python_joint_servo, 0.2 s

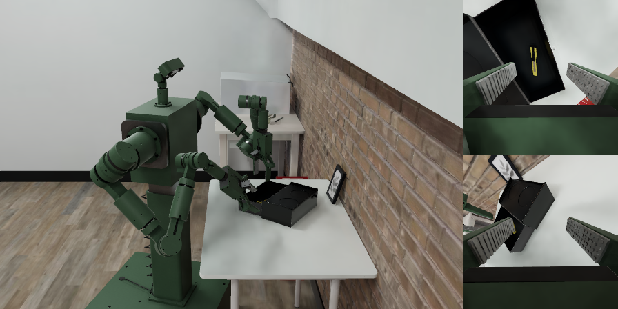R joints 134 -90 42 122 31 -97 -115, 459 -67 128, 44 60 -67, 29 -80 -52, 85. L joints -144 -97 142 -107 -56 134 47, 423 193 118, 0 0 -100, -72 69 0, 85. Torso joints 49. Base. Head 0 50. Camera 797 -1594 893, -26 90 -34, 96 28 0
right.servo_j([2.346, -1.564, 0.737, 2.124, 0.550, -1.692, -2.008])
right.gripper.move(0.085)
left.servo_j([-2.509, -1.686, 2.477, -1.868, -0.982, 2.345, 0.820])
left.gripper.move(0.085)
torso.move(0.049)
base.move(0.000, 0.000, 0.000)
head.move(0.000, 0.871)

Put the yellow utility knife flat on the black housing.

base.move(0.009, -0.003, 0.003)
head.move(0.000, 0.869)
